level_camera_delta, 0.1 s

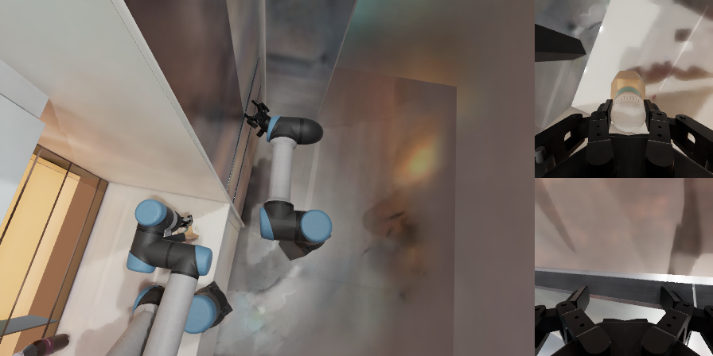R -96 1348 792, -73 -44 53, -48 -23 -85, 84. L -320 1084 144, 0 100 0, -97 0 -25, 37. Camera 2083, 0 96 29, 100 0 0

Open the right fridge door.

R495502500499500500501 L500500500500500500463
